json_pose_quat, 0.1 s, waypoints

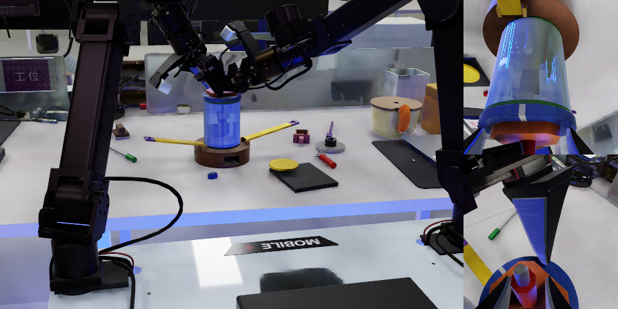R 414 20 161, 52 73 -44, 81 -58 1, 27. L 410 37 156, 9 -50 -86, 99 17 0, 62. Camera -726 238 437, 92 -19 -35, -20 -98 1
{"right": {"position": [0.414, 0.020, 0.161], "rotation": [0.239, -0.755, -0.390, -0.470], "gripper": 0.027}, "left": {"position": [0.410, 0.037, 0.156], "rotation": [0.202, 0.622, 0.737, -0.169], "gripper": 0.062}}

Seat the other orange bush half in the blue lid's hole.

{"right": {"position": [0.413, 0.019, 0.162], "rotation": [0.240, -0.754, -0.390, -0.472], "gripper": 0.028}, "left": {"position": [0.411, 0.037, 0.155], "rotation": [0.202, 0.621, 0.738, -0.171]}}
